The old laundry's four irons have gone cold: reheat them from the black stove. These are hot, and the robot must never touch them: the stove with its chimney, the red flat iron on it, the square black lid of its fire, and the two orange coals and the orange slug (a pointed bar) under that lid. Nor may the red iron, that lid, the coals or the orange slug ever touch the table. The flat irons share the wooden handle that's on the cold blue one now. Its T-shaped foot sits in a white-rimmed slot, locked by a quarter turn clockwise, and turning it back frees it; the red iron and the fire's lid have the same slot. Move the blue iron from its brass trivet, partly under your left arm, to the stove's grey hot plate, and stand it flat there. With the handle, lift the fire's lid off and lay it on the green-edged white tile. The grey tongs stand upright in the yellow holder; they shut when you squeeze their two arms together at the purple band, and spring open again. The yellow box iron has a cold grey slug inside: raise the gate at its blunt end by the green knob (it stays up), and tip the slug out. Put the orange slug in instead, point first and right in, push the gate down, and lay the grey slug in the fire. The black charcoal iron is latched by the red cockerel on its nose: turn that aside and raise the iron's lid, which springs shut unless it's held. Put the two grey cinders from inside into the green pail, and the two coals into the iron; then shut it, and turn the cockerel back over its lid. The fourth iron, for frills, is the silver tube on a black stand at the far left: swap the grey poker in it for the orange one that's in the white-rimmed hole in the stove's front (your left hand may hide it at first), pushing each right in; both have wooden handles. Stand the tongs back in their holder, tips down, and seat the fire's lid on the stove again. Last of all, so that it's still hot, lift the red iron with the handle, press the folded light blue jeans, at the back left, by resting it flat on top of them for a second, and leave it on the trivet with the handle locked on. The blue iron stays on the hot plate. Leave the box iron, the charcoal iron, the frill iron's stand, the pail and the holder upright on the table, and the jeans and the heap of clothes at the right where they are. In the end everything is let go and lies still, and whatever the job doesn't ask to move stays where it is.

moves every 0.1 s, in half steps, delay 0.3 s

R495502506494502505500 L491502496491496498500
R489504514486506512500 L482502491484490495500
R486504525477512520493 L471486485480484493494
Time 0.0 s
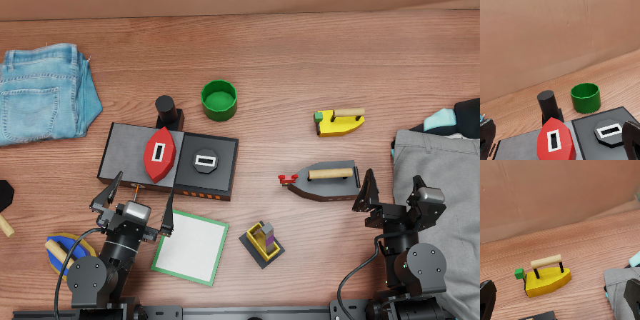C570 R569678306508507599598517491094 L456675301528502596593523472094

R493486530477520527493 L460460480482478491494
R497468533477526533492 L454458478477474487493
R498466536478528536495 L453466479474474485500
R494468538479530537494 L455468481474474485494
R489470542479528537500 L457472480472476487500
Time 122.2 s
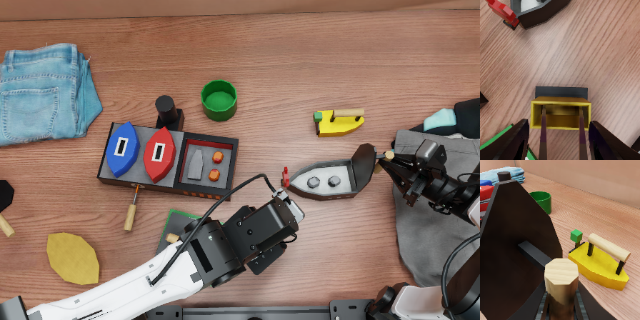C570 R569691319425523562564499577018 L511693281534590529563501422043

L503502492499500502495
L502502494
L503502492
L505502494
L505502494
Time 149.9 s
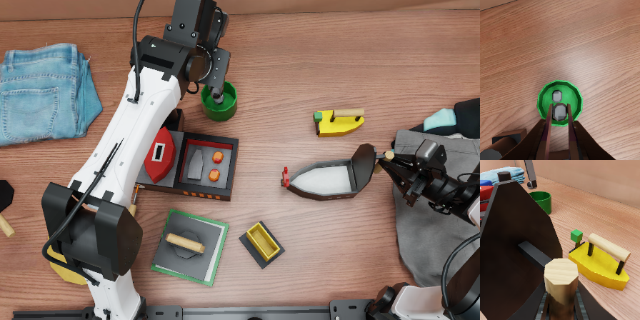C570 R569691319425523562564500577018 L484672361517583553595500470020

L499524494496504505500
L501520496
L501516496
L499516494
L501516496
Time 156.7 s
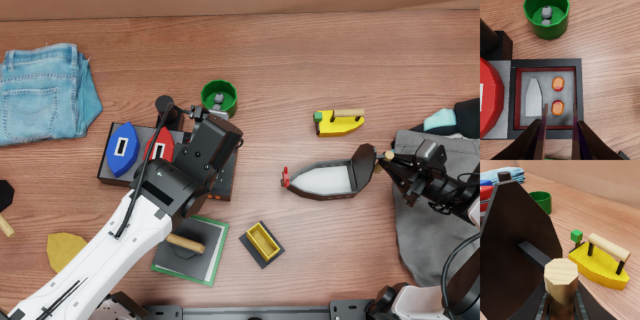C570 R569691319425523562564500577018 L484679316507583555599502484027

L490498497504492498500
L490498497504494498500
L490498497504494498500
L494496498
L496498499
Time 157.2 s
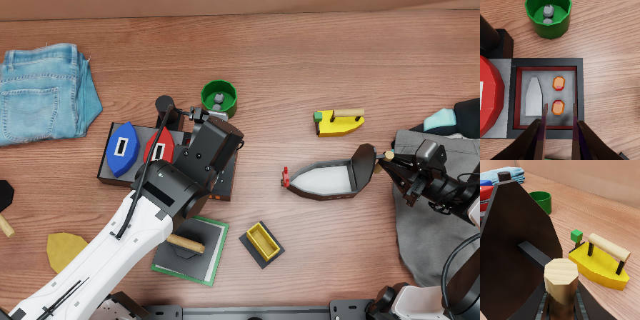C570 R569691319425523562564500577018 L484680316507583556599502485027

hold
hold
hold
hold
hold
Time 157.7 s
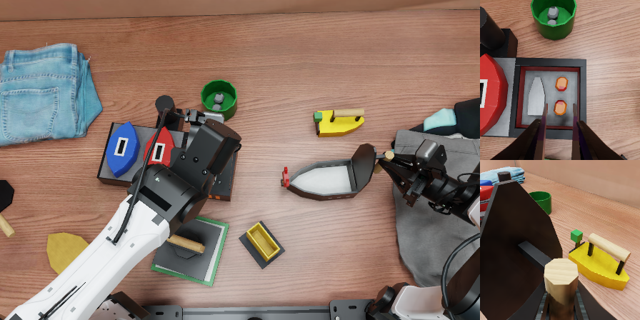C570 R569691319425523562564500577018 L483679316506582557599502488027

L504512501498502503500
L509526504494502505500
L508526503494502505500
L506534505490502507500
L506536505490502507500
L507536508490502507500
L506526505494502505500
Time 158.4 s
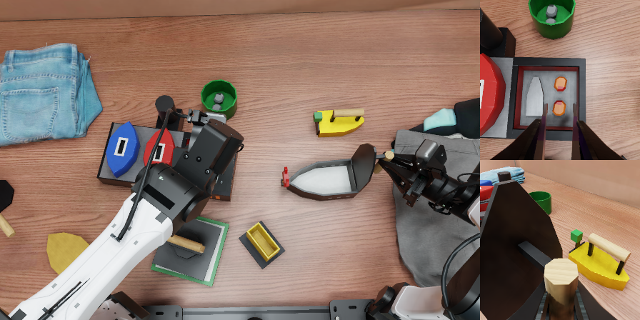C570 R569691319425523562564500577018 L484681316505582556599502487027

L506524505495502504500
L505524506495502504500
L504532505492502507500
L504534505491502506500
L504530505492500507500
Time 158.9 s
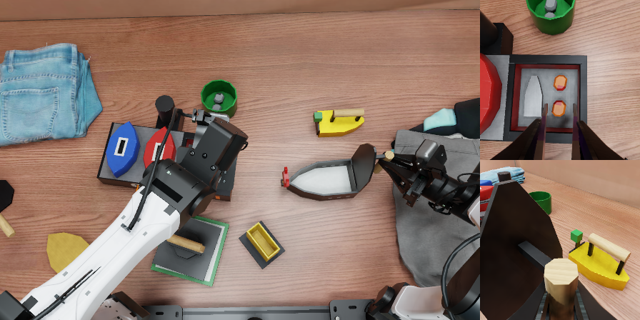C570 R569691319425523562564500577018 L485684317504584554599504487027

L502524504494500505500
L500518503495500504500
L502514501
L502514501
L502514501
